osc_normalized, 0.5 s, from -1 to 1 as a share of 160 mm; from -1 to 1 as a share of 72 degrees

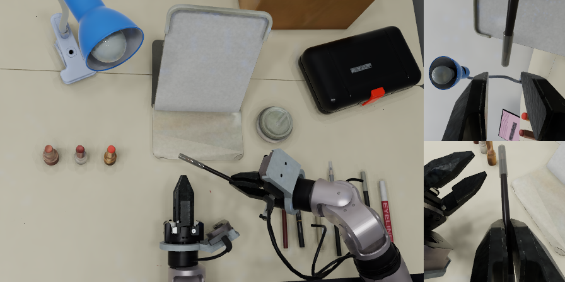R 310 -19 119, 29 76 -58, 91 -40 -7, 6. L 308 68 110, 97 3 23, 23 -7 -97, 29. Camera 142 206 874, 29 -23 -93, -2 -97 23

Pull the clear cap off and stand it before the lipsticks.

[0.000, 0.001, 0.000, -0.001, 0.003, 0.000, 1.00, 0.092, -0.030, 0.013, 0.000, 0.000, 0.000, 0.31]
